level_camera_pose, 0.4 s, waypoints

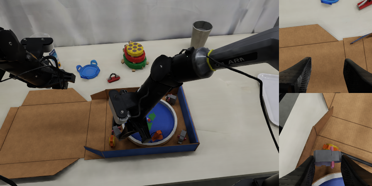R -60 452 232, -54 81 -23, -40 -1 91, 35. L -252 384 345, 3 92 40, 100 1 -8, 44. Camera 548, -1 78 63, 100 2 0
R485613308446581477460499591035 L437596336503592540600501492044

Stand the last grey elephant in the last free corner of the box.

R485618307446581476460500591000 L437596336503591540600501491044
